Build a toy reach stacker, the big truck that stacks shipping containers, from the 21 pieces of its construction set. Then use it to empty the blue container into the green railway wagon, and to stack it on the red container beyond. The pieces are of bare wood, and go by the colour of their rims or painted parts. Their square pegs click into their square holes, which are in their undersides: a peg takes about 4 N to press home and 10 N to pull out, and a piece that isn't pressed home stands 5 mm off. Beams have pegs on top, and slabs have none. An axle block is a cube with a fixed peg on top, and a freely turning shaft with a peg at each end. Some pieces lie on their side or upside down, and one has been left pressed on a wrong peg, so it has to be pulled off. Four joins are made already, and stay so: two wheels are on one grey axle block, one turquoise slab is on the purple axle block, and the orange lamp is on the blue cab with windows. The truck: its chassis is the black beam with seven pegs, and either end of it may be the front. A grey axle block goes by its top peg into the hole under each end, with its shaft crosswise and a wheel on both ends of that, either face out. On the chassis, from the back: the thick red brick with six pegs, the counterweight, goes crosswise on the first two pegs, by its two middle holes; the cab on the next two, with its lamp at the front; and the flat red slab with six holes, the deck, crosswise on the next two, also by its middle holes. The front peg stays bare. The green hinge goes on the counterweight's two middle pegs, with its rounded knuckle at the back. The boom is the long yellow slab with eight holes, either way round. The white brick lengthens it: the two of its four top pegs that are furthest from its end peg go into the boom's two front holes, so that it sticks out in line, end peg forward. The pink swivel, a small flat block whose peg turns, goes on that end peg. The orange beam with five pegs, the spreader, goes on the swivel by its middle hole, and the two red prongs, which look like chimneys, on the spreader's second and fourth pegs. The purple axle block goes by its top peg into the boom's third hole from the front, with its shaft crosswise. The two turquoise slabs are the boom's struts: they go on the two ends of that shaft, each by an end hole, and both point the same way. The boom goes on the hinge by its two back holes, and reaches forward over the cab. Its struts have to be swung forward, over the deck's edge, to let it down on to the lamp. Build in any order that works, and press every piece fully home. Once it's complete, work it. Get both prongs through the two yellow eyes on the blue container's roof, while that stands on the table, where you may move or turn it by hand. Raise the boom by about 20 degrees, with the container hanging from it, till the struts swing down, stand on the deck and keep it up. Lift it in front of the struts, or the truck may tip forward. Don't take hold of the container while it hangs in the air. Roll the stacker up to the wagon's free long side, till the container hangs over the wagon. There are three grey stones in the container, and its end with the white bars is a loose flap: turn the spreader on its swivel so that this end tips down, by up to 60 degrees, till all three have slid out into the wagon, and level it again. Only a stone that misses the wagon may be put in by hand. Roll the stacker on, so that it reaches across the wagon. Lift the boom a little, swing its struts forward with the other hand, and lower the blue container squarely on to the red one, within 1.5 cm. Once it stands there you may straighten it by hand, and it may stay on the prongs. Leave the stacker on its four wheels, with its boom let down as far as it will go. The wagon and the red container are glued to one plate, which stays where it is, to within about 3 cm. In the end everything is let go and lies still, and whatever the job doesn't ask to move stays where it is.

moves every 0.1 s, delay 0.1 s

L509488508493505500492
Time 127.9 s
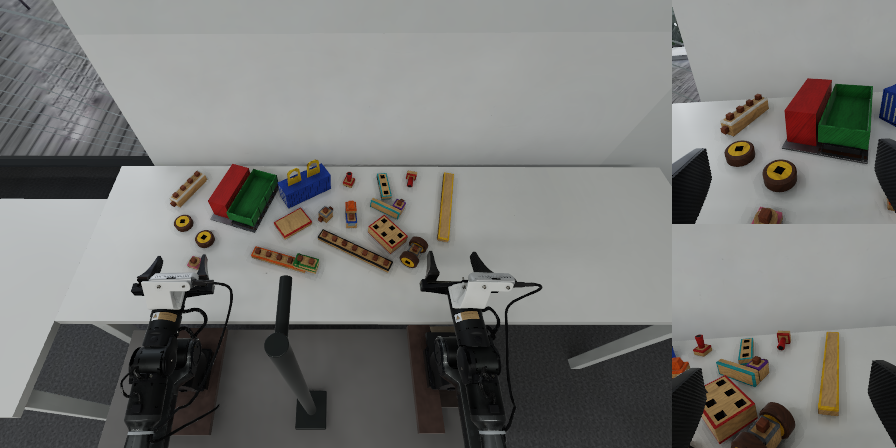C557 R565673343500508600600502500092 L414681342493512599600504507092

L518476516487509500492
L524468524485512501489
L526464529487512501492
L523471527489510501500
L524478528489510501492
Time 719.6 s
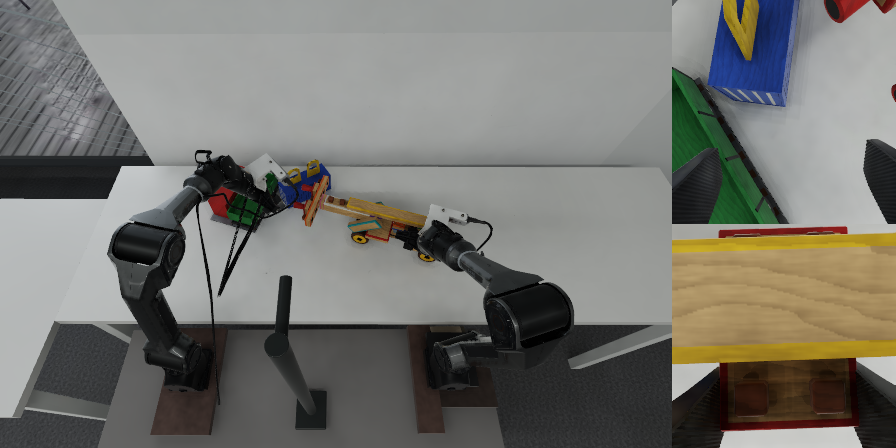C557 R561706366516588545596497472063 L457699401535587534564505423079

L508488511497508497500
L508486509498508497500
L508485508498507497500
L507485505498507497500
L506484501498506497500
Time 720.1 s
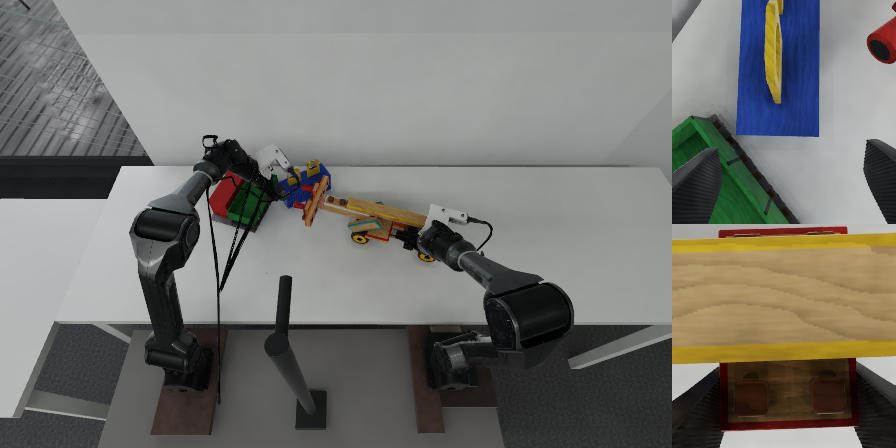C557 R561706366516588545596497472063 L459701409538588530557503418079

L505483499498506497500
L504482498499505497500
L504481498499505497500
L504481497499505497500
L504480497499505497500
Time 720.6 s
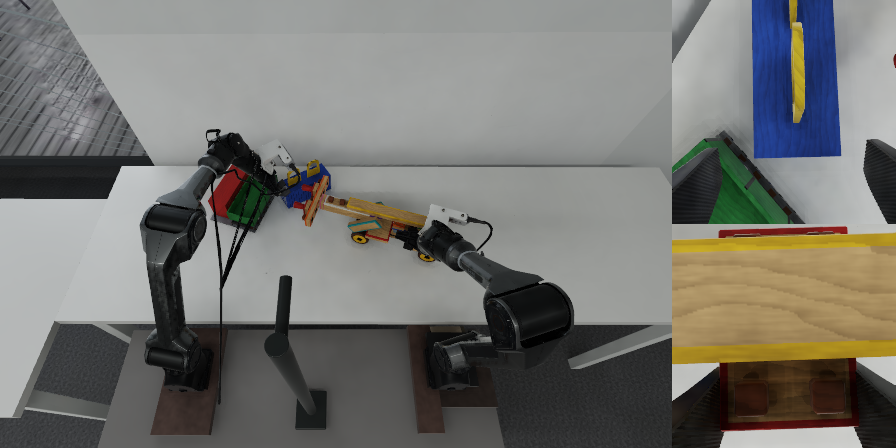C557 R561706366516588545596497472063 L460702414539588527553502415079

L504480493499504497500
L503479491499503497500
L503479489499502497500
L503478489499502497500
L503478489500502497500
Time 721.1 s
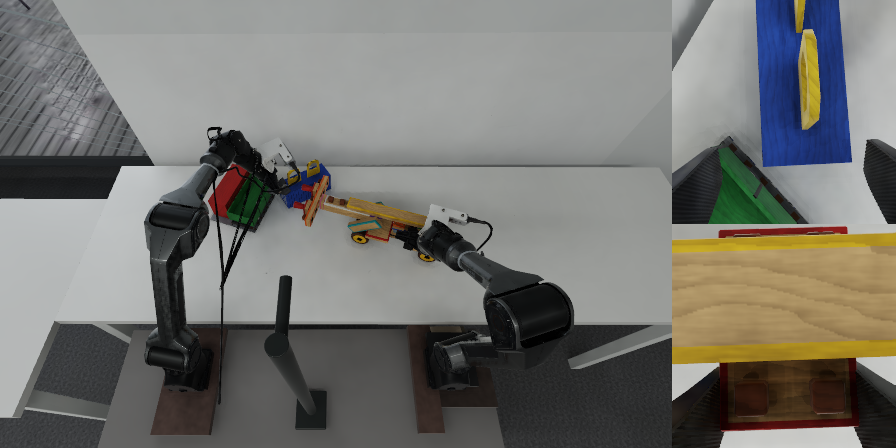C557 R561706366516588545596497472063 L460703415539588526551502414079

L503478489500502497500
L503480491500501497500
L503485493
L502492496
L501498498
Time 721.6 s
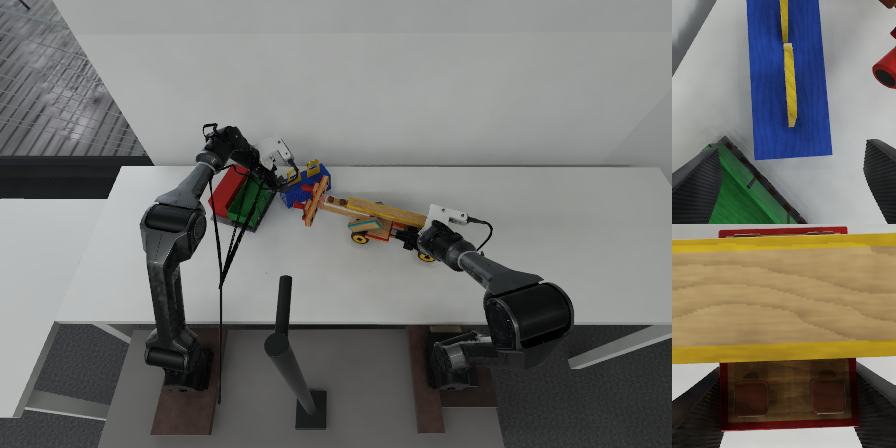C557 R561706366516588545596497472063 L460697412541587525550501414079

hold
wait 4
L506513505
L512526509501499502500
L510526510
L513530510
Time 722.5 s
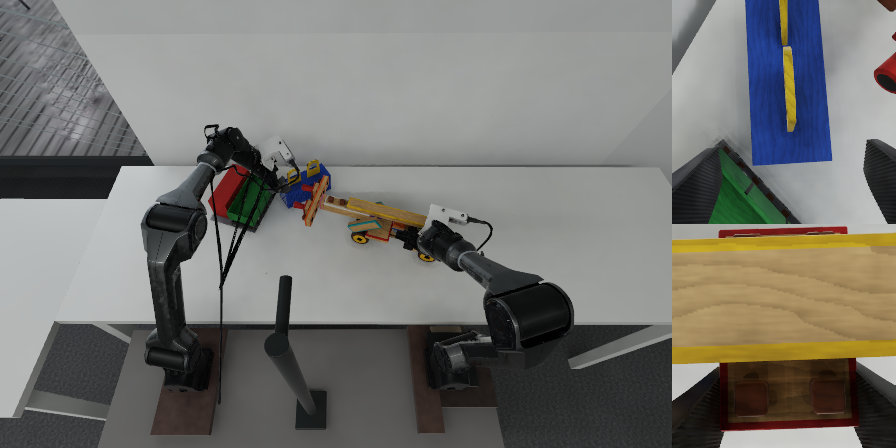C557 R561706366516588545596497472063 L462701413541587525551501414079

L513530511
L511525511
L510519510
L507509508
L504502507503499500500
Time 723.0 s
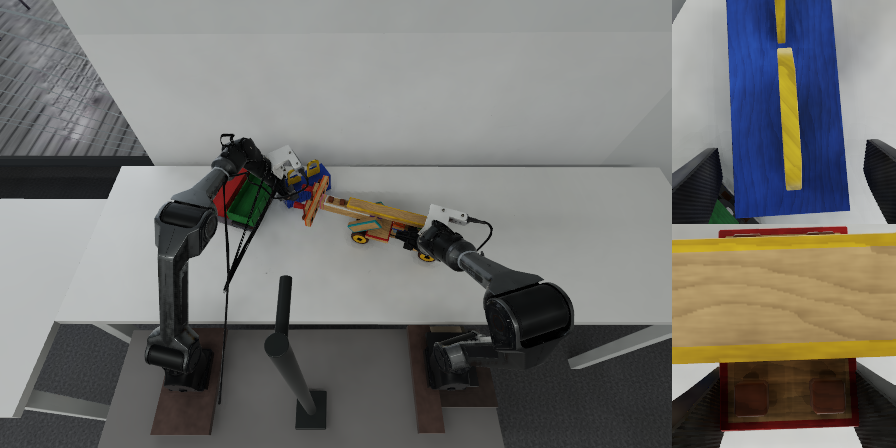C557 R561706366516588545596497472063 L466710415540588524551500414079

L503500506503499500500
L502500505
L502501504
L503501503
L502501502501499500460
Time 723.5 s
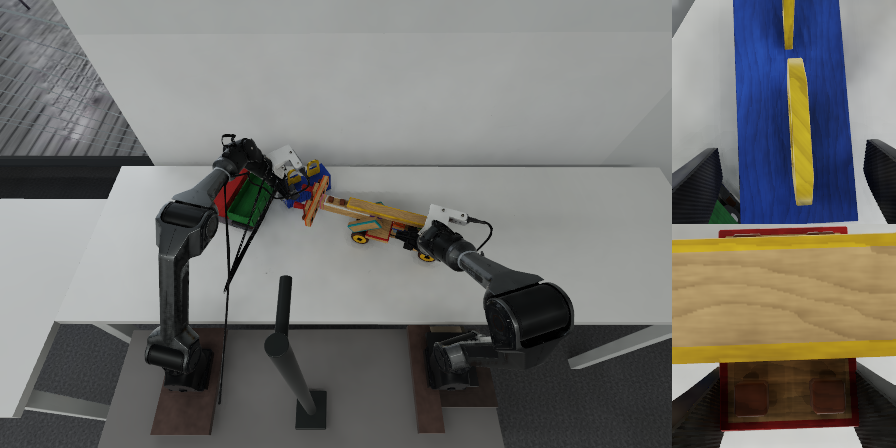C557 R561706366516588545596497472063 L466710416540588526551502414079

L502501501500500500460
L501501501500500500460
L500501501500500500460
L500501500500500500460
L500501501500500500460
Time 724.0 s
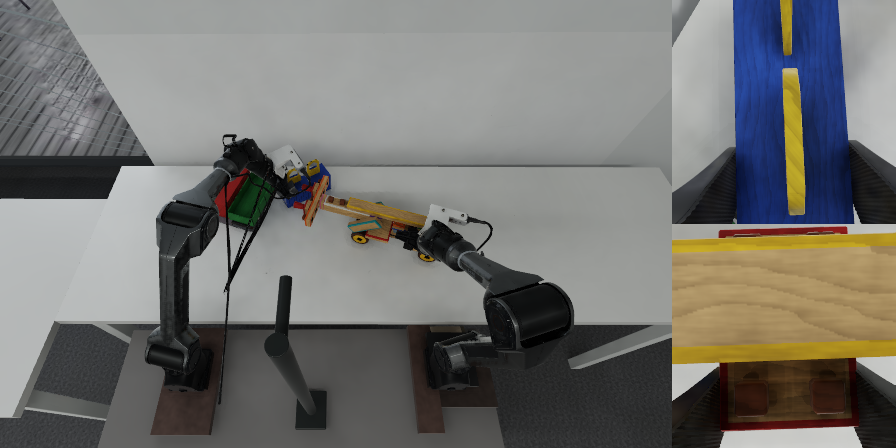C557 R561706366516588545596497472063 L466710416540588526551502414056

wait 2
L499489498499497501490
L498478495499494501490
L495479488498487502490
L492481483497483504490
L491486480498479504490
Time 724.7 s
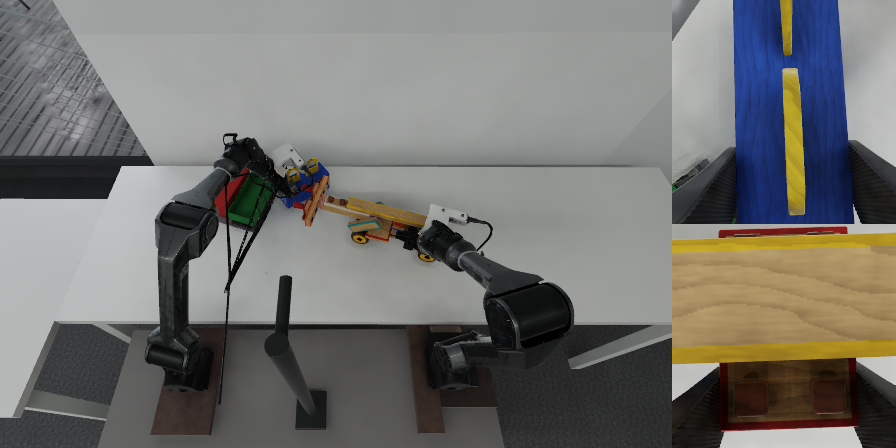C557 R561706366516588545596497472063 L466707413535590527561500421056

L491490481500478503490
L489491481502477502490
L488491481504477502490
L487491479505477501490
L487491478506477500490
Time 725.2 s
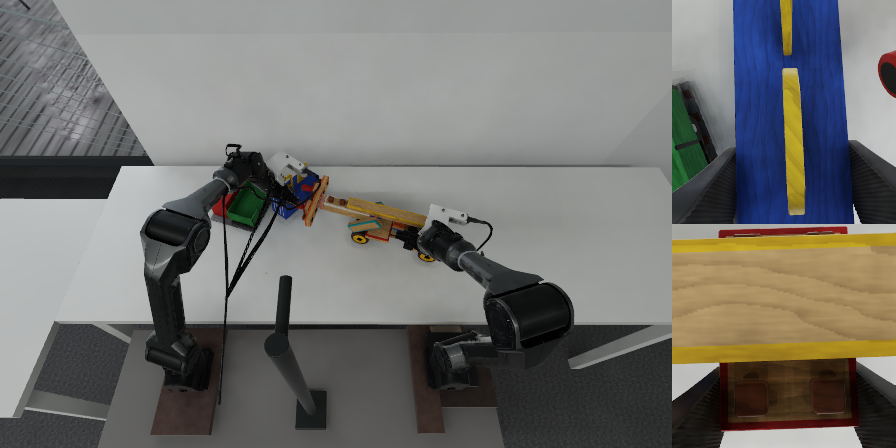C557 R561706366516588545596497472063 L463706402522592533583500444056

L488492477507479499490
L489493480508482498490
L491494485508486499490
L493500494507492500490
L495505500506496500490
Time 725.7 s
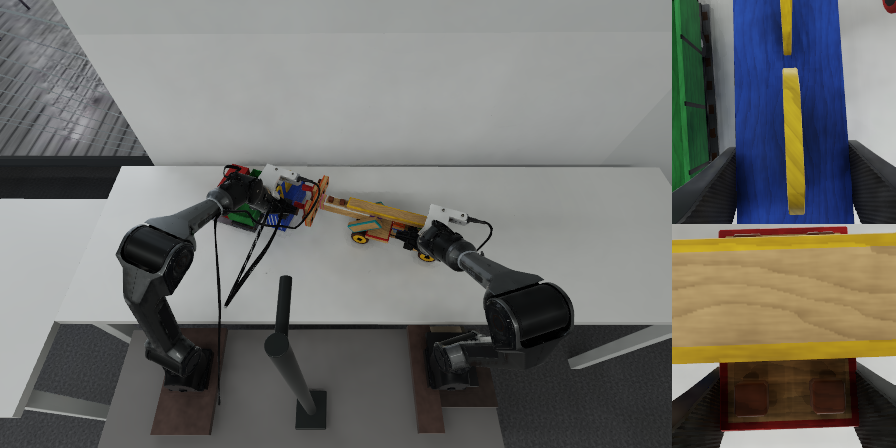C557 R561706366516588545596497472063 L460706391514590541595500468056

L496507504506499501490
L497507505505500502490
L497505505505501502490
L498505505505501502490
L497506505505502502490
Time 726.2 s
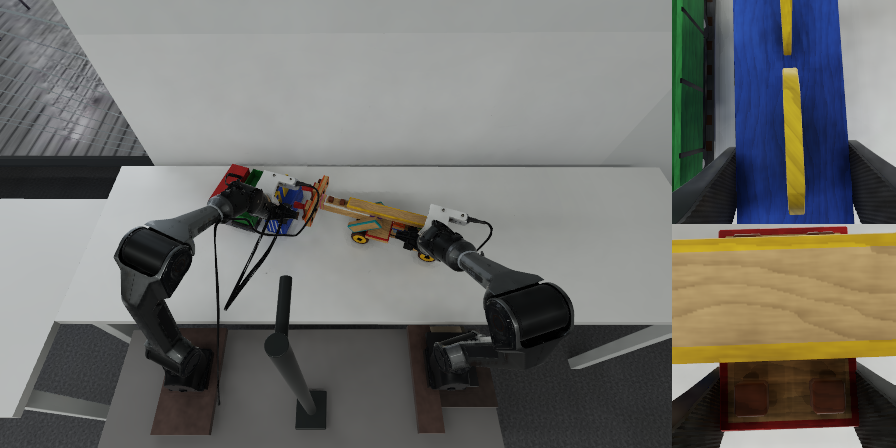C557 R561706366516588545596497472063 L459709390514589543596499472056

L498507506504502502490
L497507505503502503490
L497506505503502503490
L497505505502502503490
L497505504502503503490
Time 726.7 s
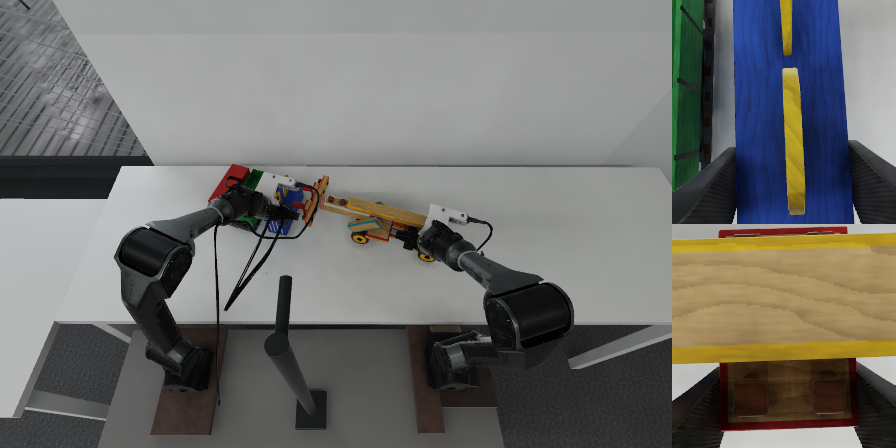C557 R561706366516588545596497472063 L460710390514588545596499472056

L497505504502503503490
L497505504502503504490
L497505504502502503490
L497504502501502502490
L498503500
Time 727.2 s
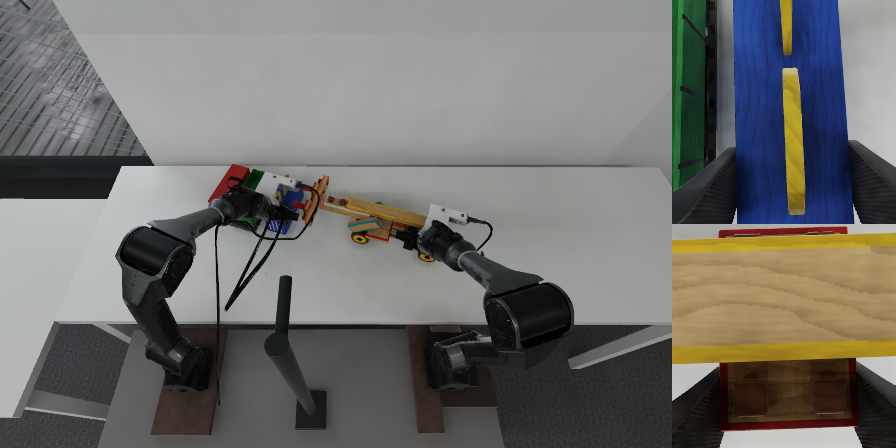C557 R561706366516588545596497472063 L459710391513587547596501470056

L498503500
L499503500
L499502500
L499502500
L499502500
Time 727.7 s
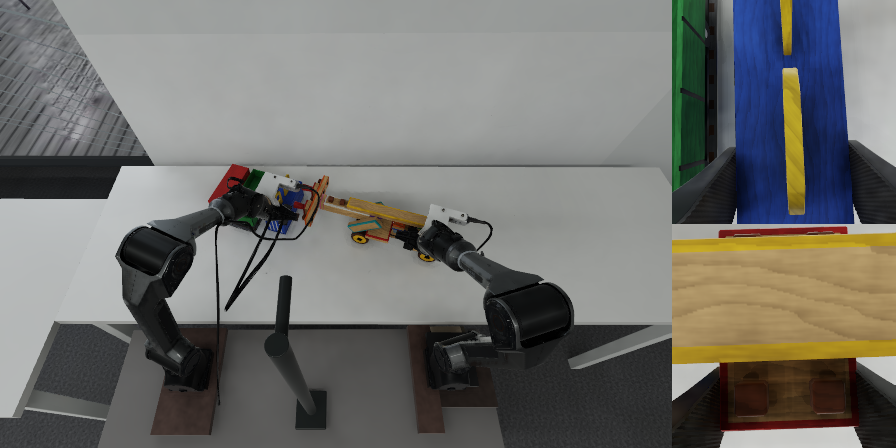C557 R561706366516588545596497472063 L459710392513587547595502469056

L500502500
L499502500
L499502500
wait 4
L499500500
L499499500
L499500500500499500521
L499500500500499500521
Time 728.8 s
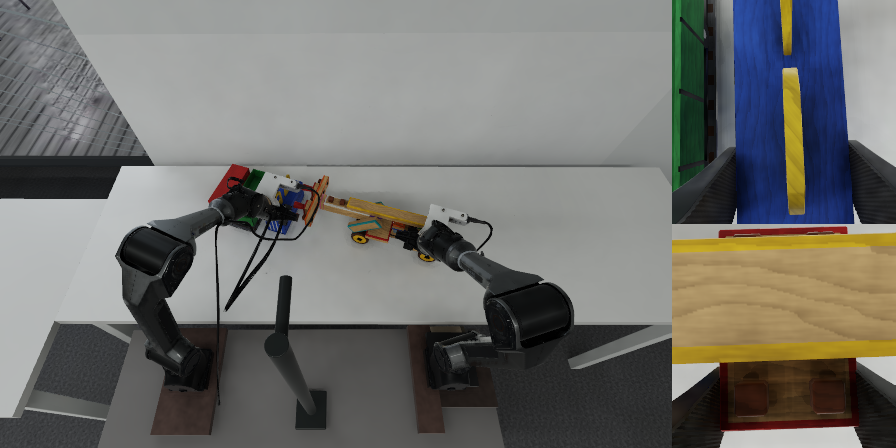C557 R561706366516588545596497472063 L459710392514587547595502469059

L499499500499499500517
L500495500
L501493501
L501493501
L501494501
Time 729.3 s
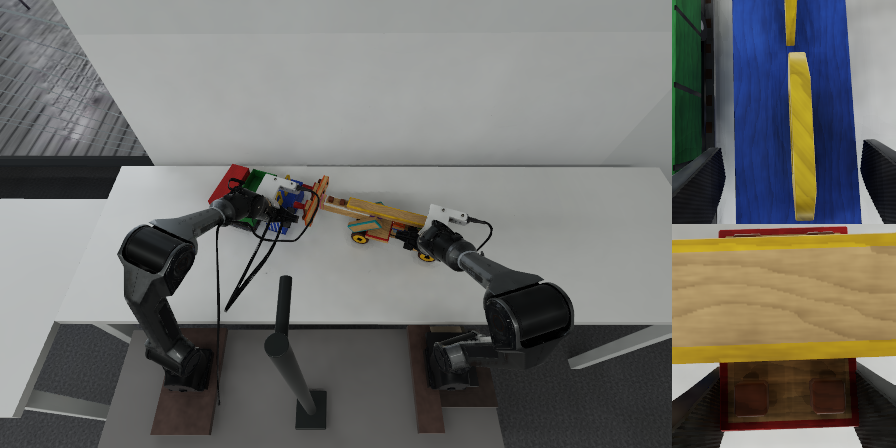C557 R561706366516588545596497472063 L459712391513588546595502469076

L499488496
L497483491
L495474485
L494468481
L496467484503500499500
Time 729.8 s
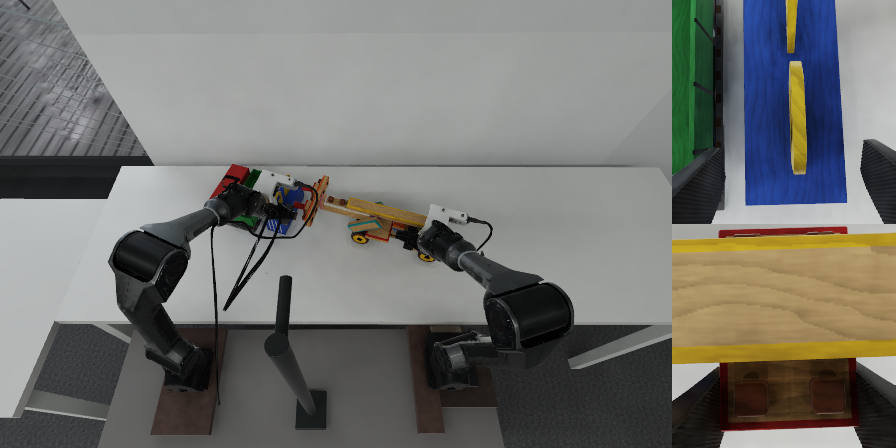C557 R561706366516588545596497472063 L458703389513587547595501470076

L499468490505501498500
L505484496511502495500
L508500498515503493500
L511511501519503491500
L514512504521504490500
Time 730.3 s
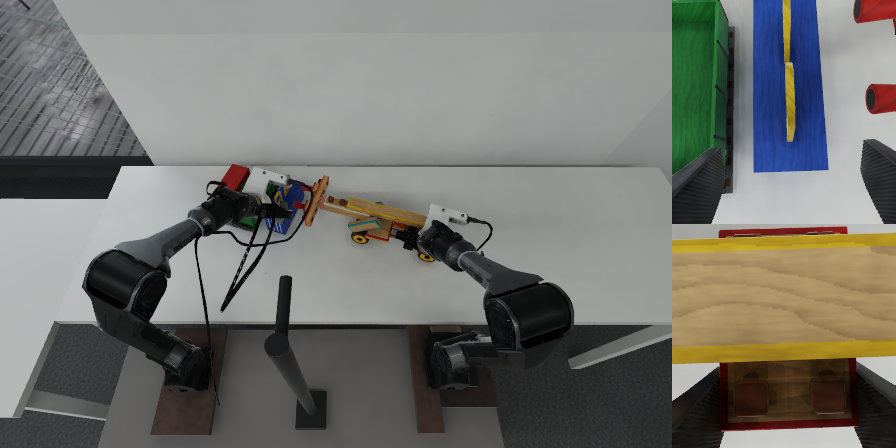C557 R561706366516588545596497472063 L458698386519579558595500469076

L515509505523504489500
L514507505524504489500
L505499499525501491500
L495494493525499493500
L488493488525498494500
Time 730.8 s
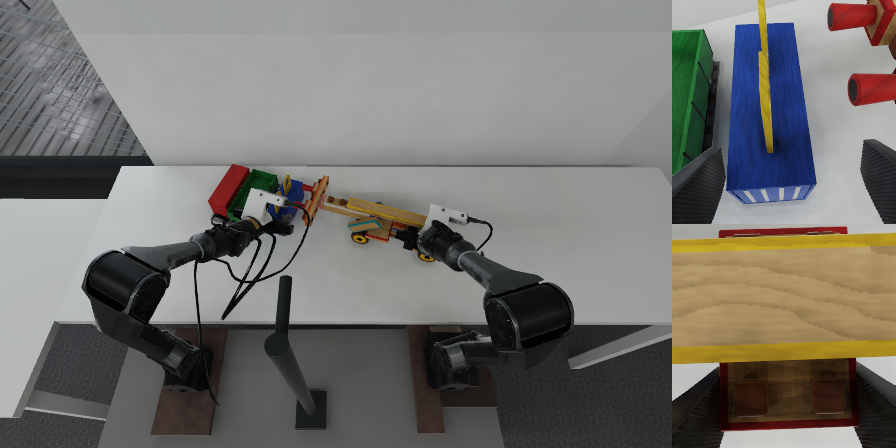C557 R561706366516588545596497472063 L460702385529557577594498466076

L487489488526498494500
L492487493521498495500
L496493498515499496493
L498502500510499498493
L499508500508499499500
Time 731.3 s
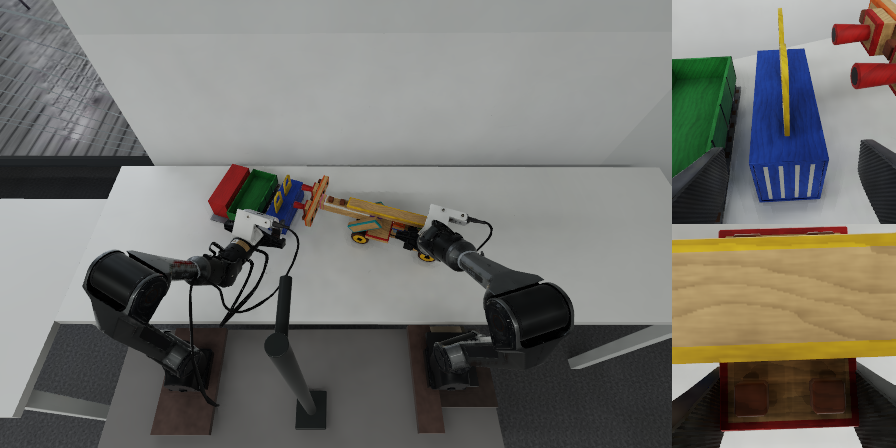C557 R561706366516588545596497472063 L456701381530538587595500467070

L500507499507500499500
L499505500507500498500
L499504500507499498500
L499504500507499498500
L500504499507500499500
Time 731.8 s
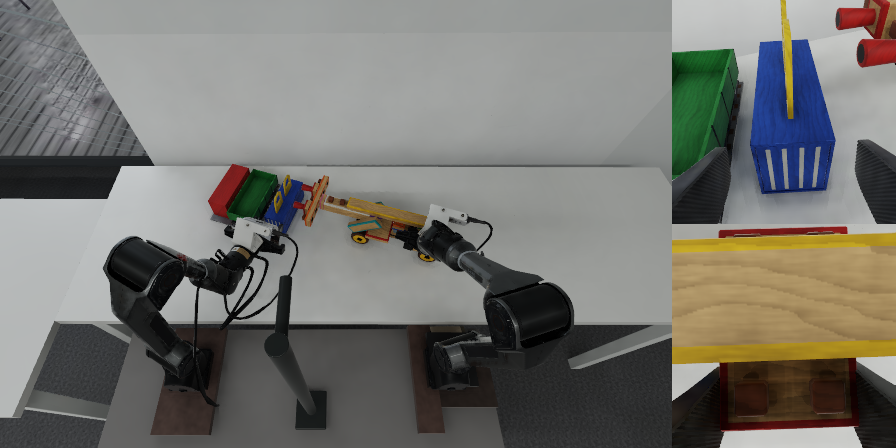C557 R561706366516588545596497472063 L455705381530534589595501468070

L499501500506500499500
L500498500505500499500
L500497501504500498500
L500497501503500499500
L500497501503500499500
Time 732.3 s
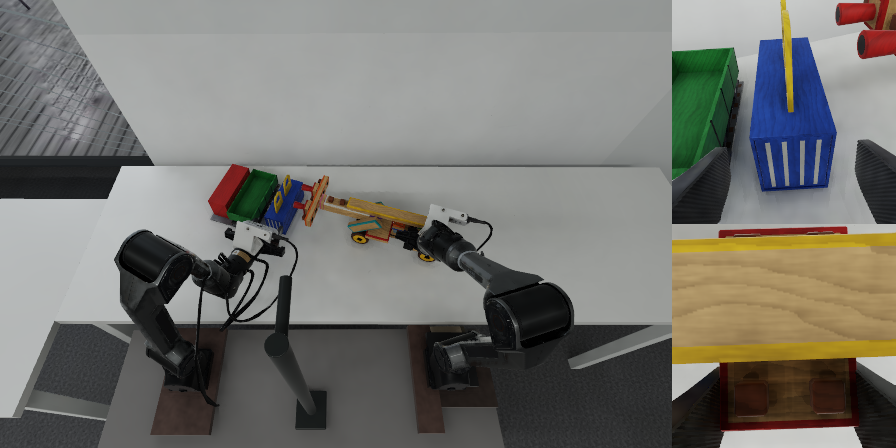C557 R561706366516588545596497472063 L455706380530532590595501468070

L500497501503500499500
L500497500503500499500
L500497500
hold
hold
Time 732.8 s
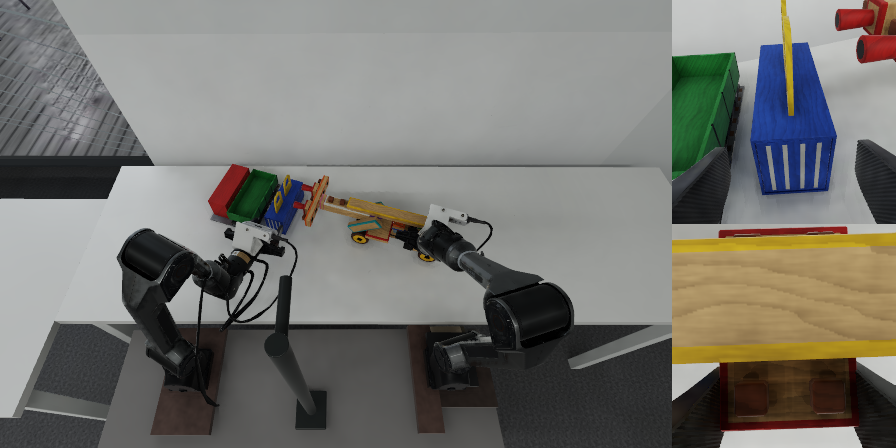C557 R561706366516588545596497472063 L455706381530530591595501468070

hold
hold
L506504514501499500500
L511508527
L511505526
L510502527
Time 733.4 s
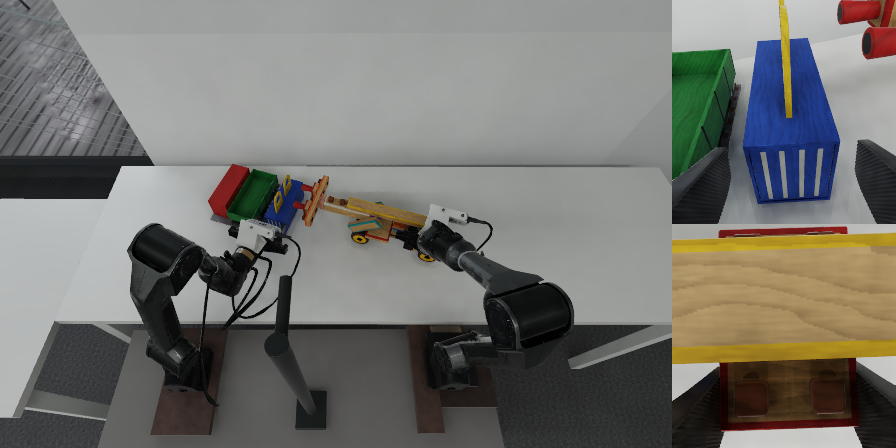C557 R561706366516588545596497472063 L458709386530530590595501468070

L509502528
L508502524
L505502518
L503501510
L502499506
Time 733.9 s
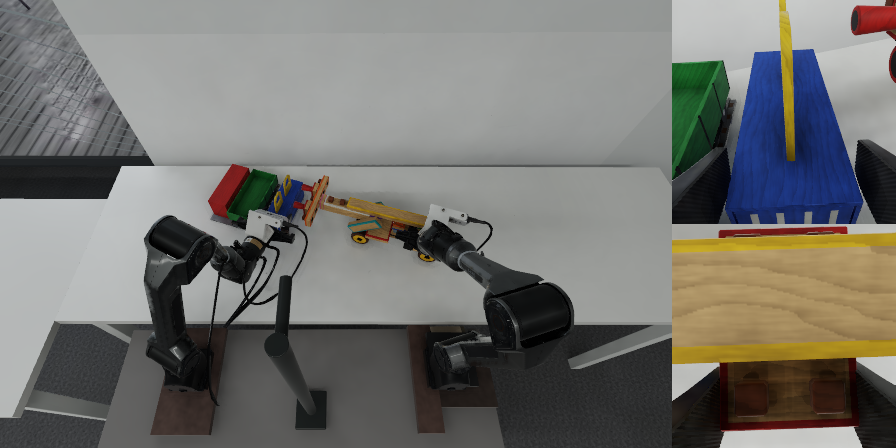C557 R561706366516588545596497472063 L460710394530529591595501469070

L501498503
L501497503
L501497503
L501497503
L500497502501500501460
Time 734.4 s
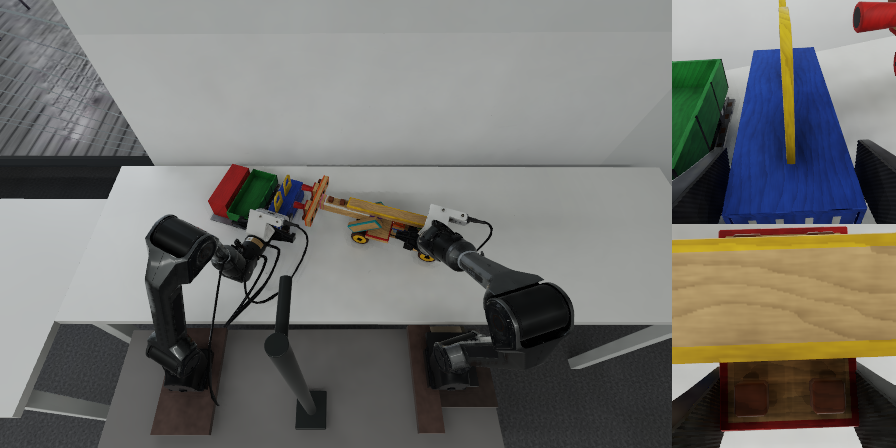C557 R561706366516588545596497472063 L461711394530529591595501469070

L500497501501499500460
L500497501501500500460
L500497501501500500460
L500497501501499500460
L500497501
